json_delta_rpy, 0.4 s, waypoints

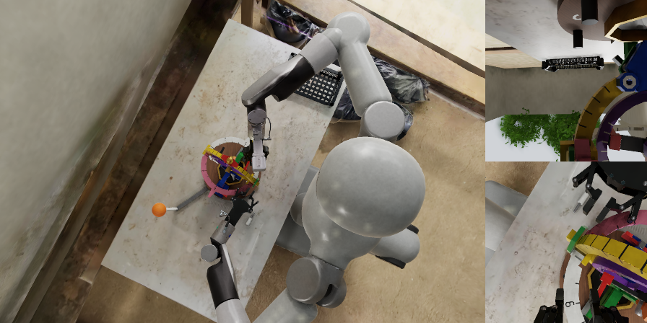R 281 -38 245, -24 48 -85, 89 46 0, 28. L 254 74 220, -15 -97 -17, 99 -15 0, 13. Camera 256 127 1434, 6 -12 -99, -91 -42 0

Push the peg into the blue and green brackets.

{"right": {"position": {"x": 0.1, "y": -0.3, "z": 0.0}, "grip": 0.39}, "left": {"position": {"x": 1.8, "y": 40.2, "z": 8.3}, "rotation": {"roll": 2.9, "pitch": 14.5, "yaw": 9.3}, "grip": 0.36}}
